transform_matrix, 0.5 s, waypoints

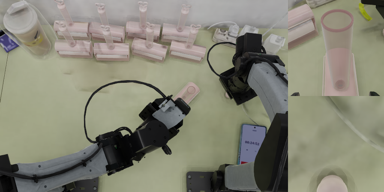R 278 -276 38, 5 -12 -99, -89 -46 1, 3. L 210 -86 128, 69 -58 -43, -68 -73 -11, 46. Camera 46 -4 812, 26 1 -96, 2 -100 0
right matrix: 0.453 -0.890 0.047 0.278 -0.882 -0.455 -0.122 -0.276 0.129 0.014 -0.991 0.038; gripper: 0.003
left matrix: 0.244 -0.679 0.692 0.210 -0.367 -0.725 -0.582 -0.086 0.897 -0.112 -0.427 0.128; gripper: 0.046

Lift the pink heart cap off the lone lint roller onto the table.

right matrix: 0.456 -0.889 0.045 0.278 -0.881 -0.458 -0.115 -0.275 0.123 0.013 -0.992 0.037; gripper: 0.000
left matrix: 0.241 -0.674 0.698 0.213 -0.360 -0.730 -0.581 -0.088 0.902 -0.111 -0.418 0.130
